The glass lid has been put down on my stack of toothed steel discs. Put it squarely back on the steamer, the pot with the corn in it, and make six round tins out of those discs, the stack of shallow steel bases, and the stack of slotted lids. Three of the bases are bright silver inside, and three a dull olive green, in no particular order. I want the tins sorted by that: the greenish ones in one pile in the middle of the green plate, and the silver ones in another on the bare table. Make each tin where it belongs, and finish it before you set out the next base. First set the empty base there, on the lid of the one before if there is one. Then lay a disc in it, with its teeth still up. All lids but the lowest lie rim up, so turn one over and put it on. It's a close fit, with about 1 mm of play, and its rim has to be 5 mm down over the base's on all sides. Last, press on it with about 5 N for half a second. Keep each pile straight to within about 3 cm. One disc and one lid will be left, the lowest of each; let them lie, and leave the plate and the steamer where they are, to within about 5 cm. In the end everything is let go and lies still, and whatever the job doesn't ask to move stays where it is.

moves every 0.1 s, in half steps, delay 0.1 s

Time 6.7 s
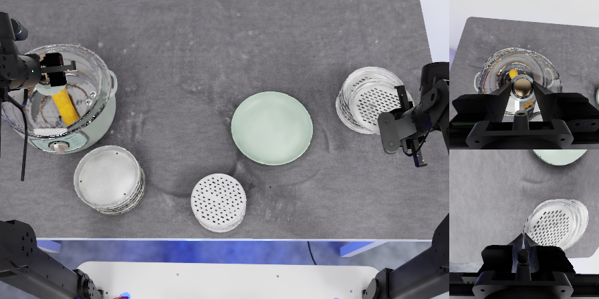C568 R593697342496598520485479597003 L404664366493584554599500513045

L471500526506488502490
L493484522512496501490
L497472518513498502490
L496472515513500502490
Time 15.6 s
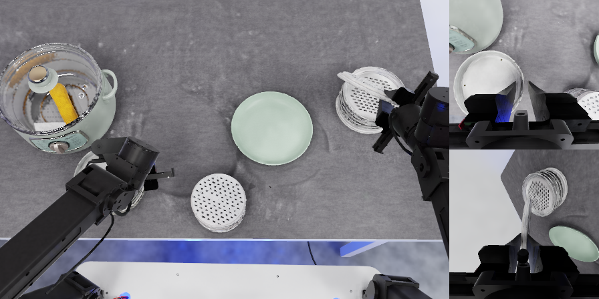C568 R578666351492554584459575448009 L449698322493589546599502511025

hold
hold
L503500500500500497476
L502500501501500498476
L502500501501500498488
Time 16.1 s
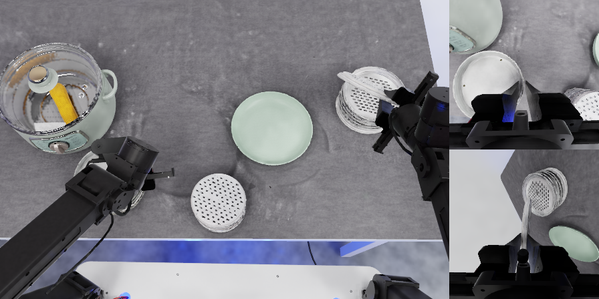C568 R578666351492554584459575448009 L449698322494589546599501511008

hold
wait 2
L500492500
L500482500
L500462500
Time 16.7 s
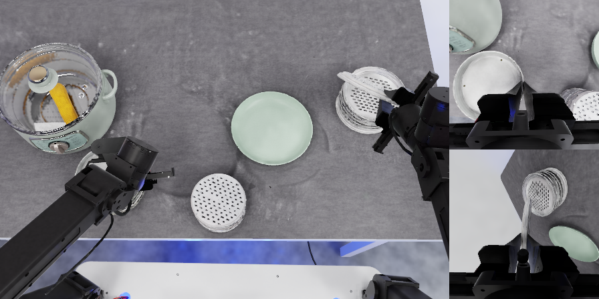C568 R578666351492554584459575448009 L449698322495589546599500511002

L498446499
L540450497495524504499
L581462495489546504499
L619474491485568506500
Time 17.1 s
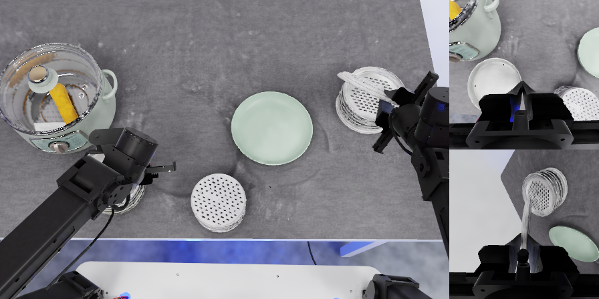C568 R578666351492554584459575448009 L454689323499589546600500503000

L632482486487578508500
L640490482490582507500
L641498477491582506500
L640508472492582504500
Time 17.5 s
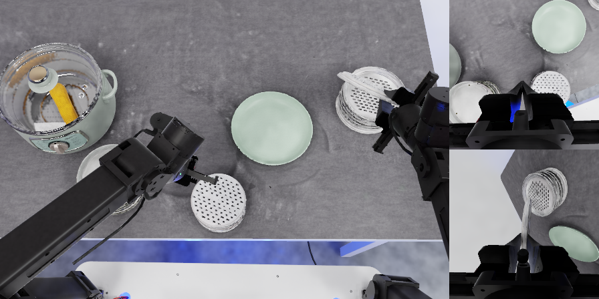C568 R578666351492554584459575448009 L480686321515592535590502456000

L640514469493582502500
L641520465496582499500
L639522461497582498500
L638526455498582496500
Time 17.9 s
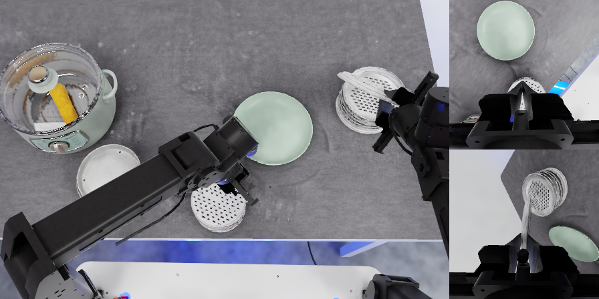C568 R578666351492554584459575448009 L506688316528594521558501418000

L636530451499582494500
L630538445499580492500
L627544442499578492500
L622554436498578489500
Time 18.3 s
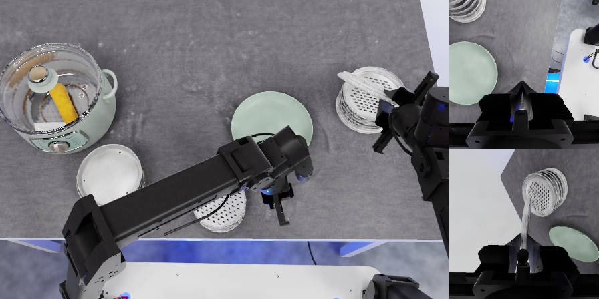C568 R578666351492554584459575448009 L532695308538592503512499401000

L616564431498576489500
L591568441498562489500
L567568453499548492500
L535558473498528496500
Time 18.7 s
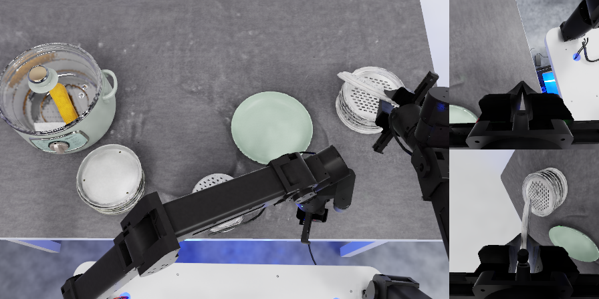C568 R578666351492554584459575448009 L551706298542590486470499405000

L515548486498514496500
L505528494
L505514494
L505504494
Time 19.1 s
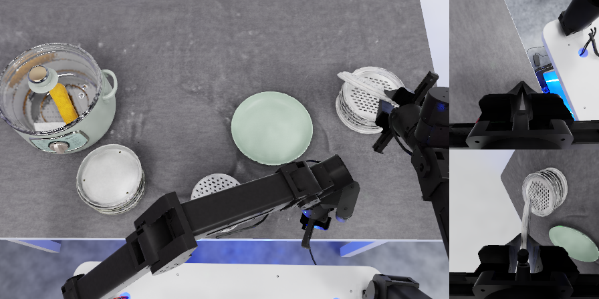C568 R578666351492554584459575448009 L554713296542589483462500407000

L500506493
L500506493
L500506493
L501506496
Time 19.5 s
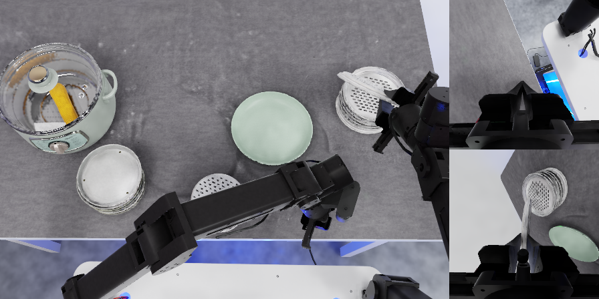C568 R578666351492554584459575448009 L555713296542589483462500408000

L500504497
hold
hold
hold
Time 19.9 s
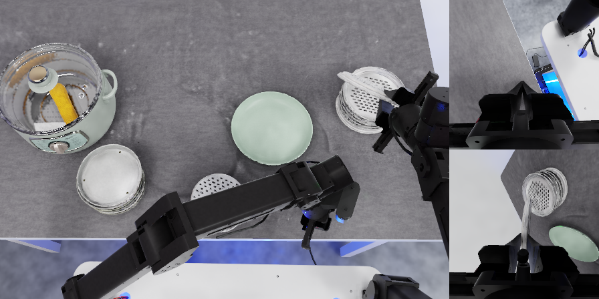C568 R578666351492554584459575448009 L555714295542589482462499408000

L471478506499482504524
L442458512498466509524
L413430523502446511518
L396422530503434512500
L381428536502424514500
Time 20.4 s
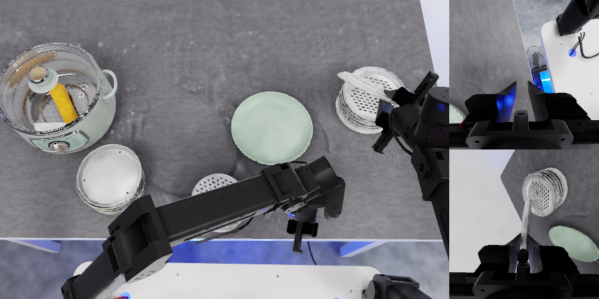C568 R578666351492554584459575448009 L543705295540591489481497402024

L375438534500420513500
L371446534502418511500
L368452534503416510500
L364456536504414508500
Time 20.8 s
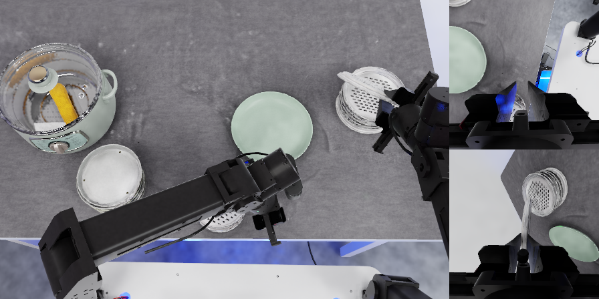C568 R578666351492554584459575448009 L520694301534594508528498404024

L361460534505414506500
L358464534508412503500
L358468534509412502500
L358476534510412500500
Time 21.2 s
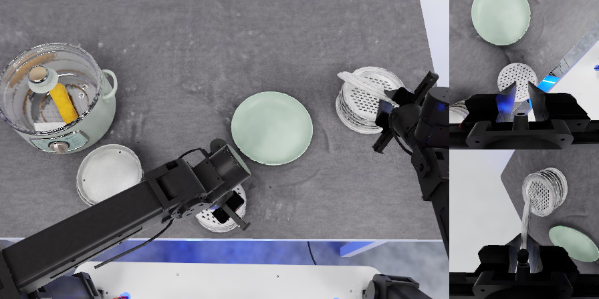C568 R578666351492554584459575448009 L495686306524594524572500430024

L355482535513412500500
L353492533516412499500
L352500532517412497500
L374508529517424497500
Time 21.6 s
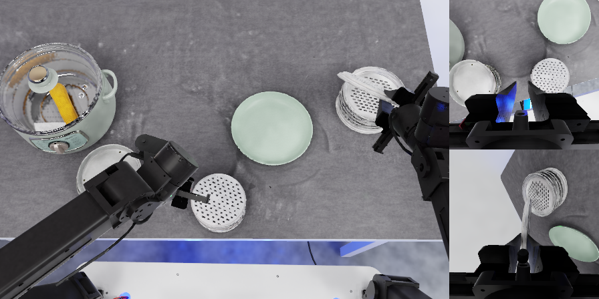C568 R578666351492554584459575448009 L468684311508592538597501477024

L398508524517438497500
L443502517513466500500
L474496511510484500500
L491494508507494500500
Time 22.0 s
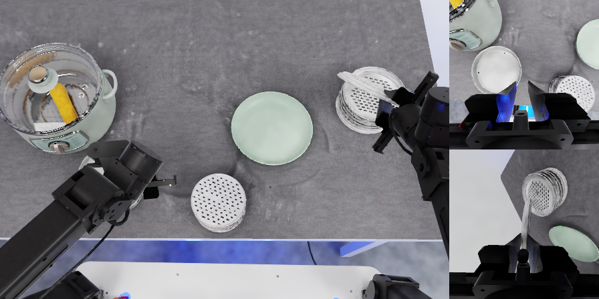C568 R578666351492554584459575448009 L453686314496590543600500509024

L492494507506496502500
L492494507506496502500
L491494506506496502500
L494494505504496501500
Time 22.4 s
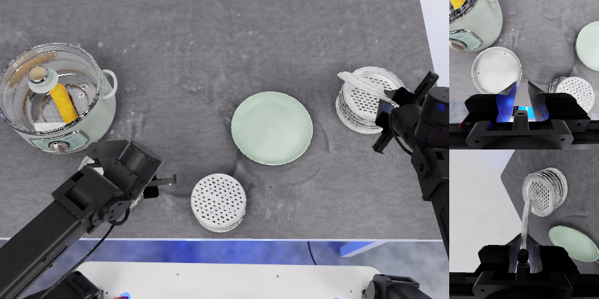C568 R578666351492554584459575448009 L452686314496590544600500510024

L496496502
hold
hold
hold
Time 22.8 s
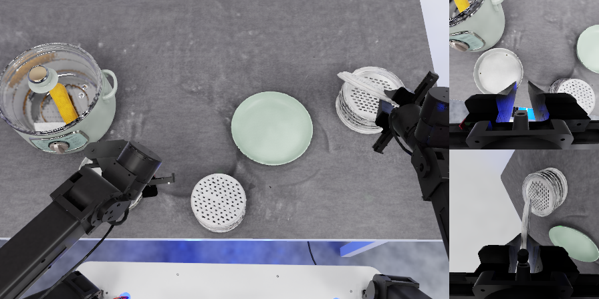C568 R578666351492554584459575448009 L452686315495589545599500511024

hold
L497520520
L495542541
L498554543
L503550532
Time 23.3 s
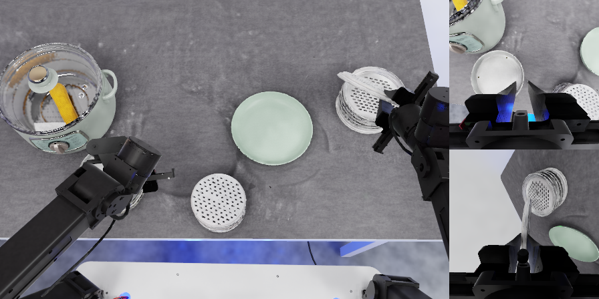C568 R578666351492554584459575448009 L450690319493589545599501513024

L507540518
L507534508
L506520502
L504510501
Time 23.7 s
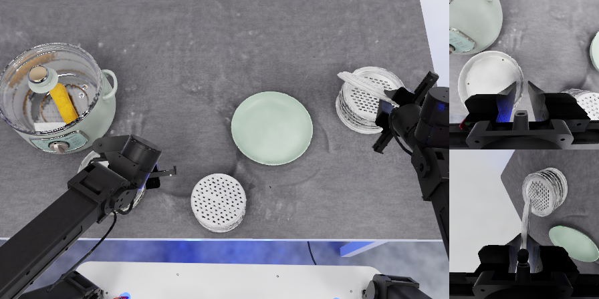C568 R578666351492554584459575448009 L450697322494589546599501512024

L506504499
L504504498
L504504498
L504504498
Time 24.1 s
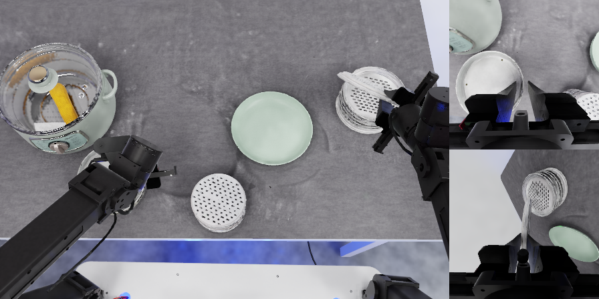C568 R578666351492554584459575448009 L451698322494589546599500512024

L501504498
L501502498
hold
hold
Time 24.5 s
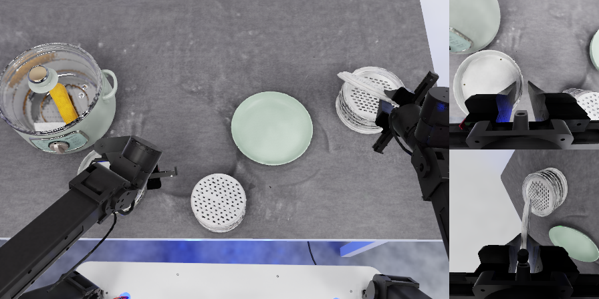C568 R578666351492554584459575448009 L451698322495589546599500511024

hold
L500502500
L500504500
L500506500
L500506500
L500506500
L498506499
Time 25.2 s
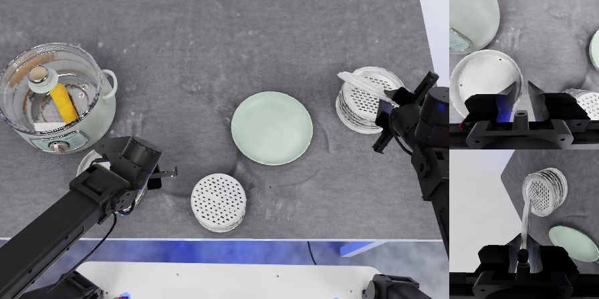C568 R578666351492554584459575448009 L451699322495589546599500511024

L498508499
L500500500
L500500500500500500500
hold
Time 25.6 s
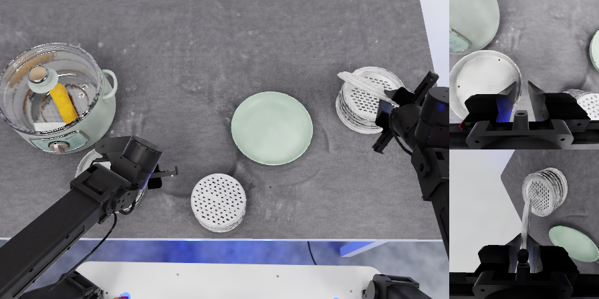C568 R578666351492554584459575448009 L451699323495588546599500511024

hold
hold
hold
L497502498500500500476
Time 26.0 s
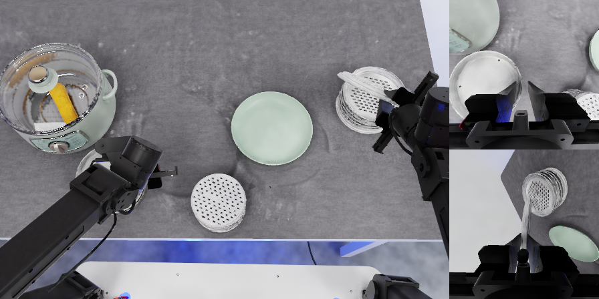C568 R578666351492554584459575448009 L451699323495588547599499511024

L494500498500500500476
L496500499500500500488
hold
L498490499
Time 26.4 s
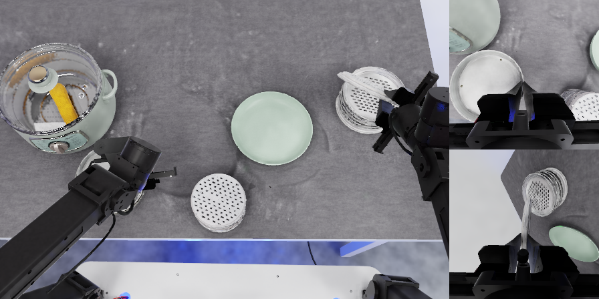C568 R578666351492554584459575448009 L451699322495588546599499511003

L499480502
L499460502
L499444502
L497460500
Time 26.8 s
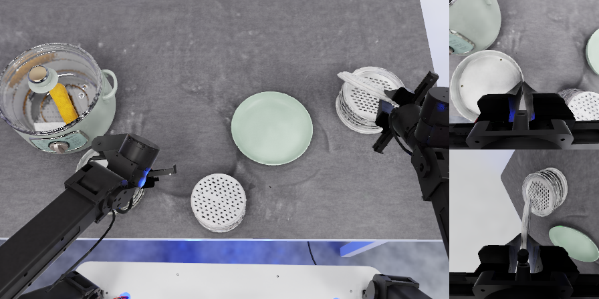C568 R578666351492554584459575448009 L451694323496589546599499511003

L496484499
L496498499
hold
L499496502
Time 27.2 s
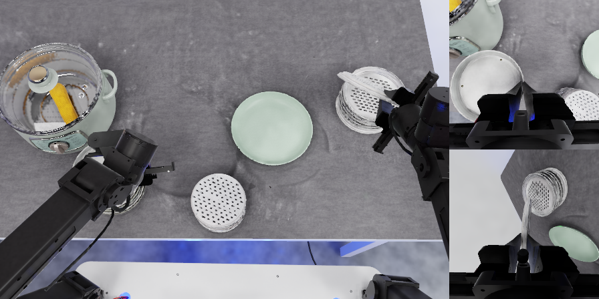C568 R578666351492554584459575448009 L451691322496589546599499511003

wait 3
L536488509496520502499
L574476518492542504499
L619476518489566504499
L638480512486578505499
L648492502486584505499
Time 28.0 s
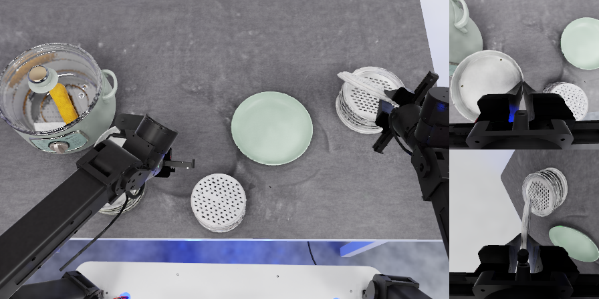C568 R578666351492554584459575448009 L466687326506590542599502483002

L650500496489584504499
L649512483490584503499
L649516476492584501499
L646522464493584500499
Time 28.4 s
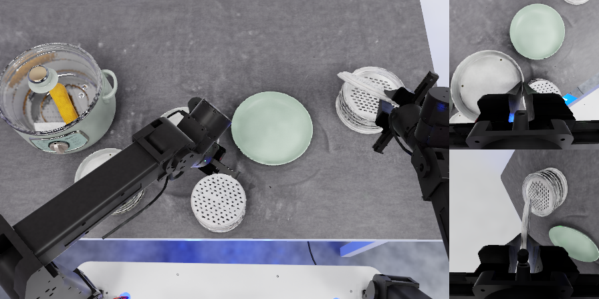C568 R578666351492554584459575448009 L494686327522593530577502437002

L645524455494584498499
L642530443495582496499
L636534437496582495499
L629542426496580492499
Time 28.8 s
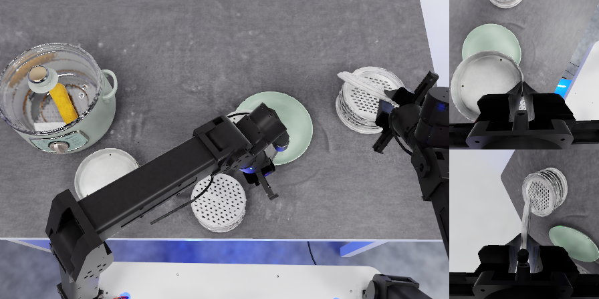C568 R578666351492554584459575448009 L521691320534593513536500407002

L625548418497580490499
L617558410497578490499
L610564405497576488499
L586568417497562488499
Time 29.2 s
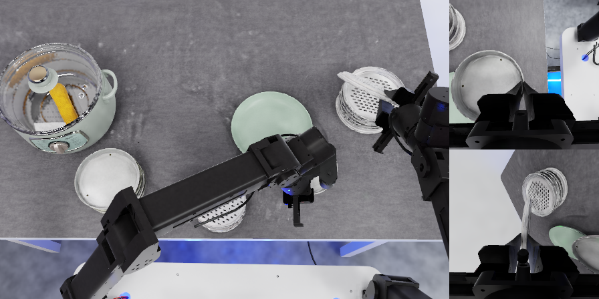C568 R578666351492554584459575448009 L544700306540592495489499401002

L568568431497550488499
L540558460496528492499
L518550479496514495499
L507530490495506496499
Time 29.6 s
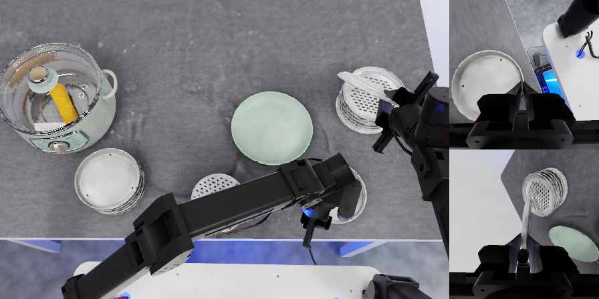C568 R578666351492554584459575448009 L554711296541590484463501407002

L506516492494504498499
L504508491494502498499
L503506490494502498499
L502506491494502498499
